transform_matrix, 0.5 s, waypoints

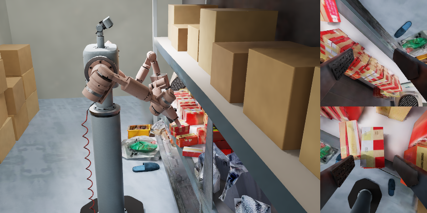R 445 73 92, 49 23 -84, 43 -90 0, 80. L 429 406 161, 29 -3 -96, -64 74 -21, 82. Camera 85 -1768 893, 13 93 -34, 99 -14 0
right matrix: 0.756 0.430 0.493 0.445 0.362 -0.903 0.231 0.073 0.545 0.004 -0.839 0.092; gripper: 0.080
left matrix: -0.718 -0.635 0.285 0.429 -0.669 0.742 -0.031 0.406 -0.192 -0.213 -0.958 0.161; gripper: 0.082

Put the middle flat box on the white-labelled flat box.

right matrix: 0.757 0.429 0.493 0.446 0.363 -0.903 0.228 0.077 0.543 0.007 -0.840 0.059; gripper: 0.082
left matrix: -0.718 -0.635 0.285 0.429 -0.669 0.743 -0.032 0.406 -0.192 -0.214 -0.958 0.161
